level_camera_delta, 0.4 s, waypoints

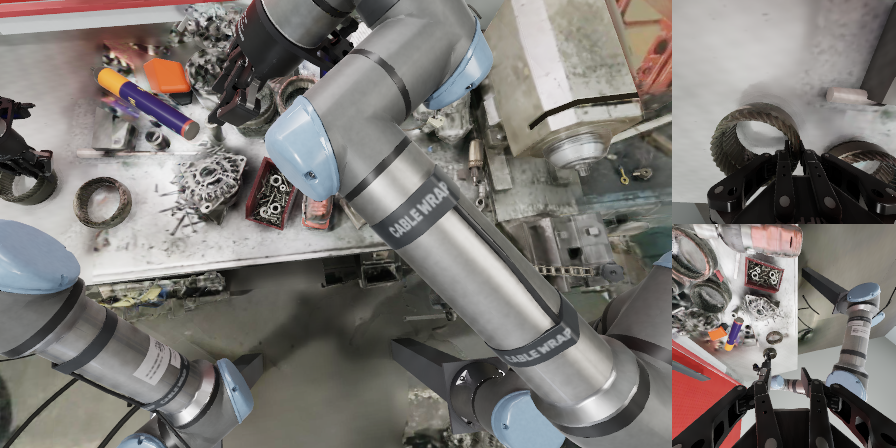R -136 439 259, -63 76 -14, 0 -18 -98, 48. L -686 872 298, 2 97 -25, 99 1 13, 17. Camera 922, 4 98 21, 100 -5 0

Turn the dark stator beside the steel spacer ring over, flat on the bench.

R501500499500500501499 L500506500500500500483
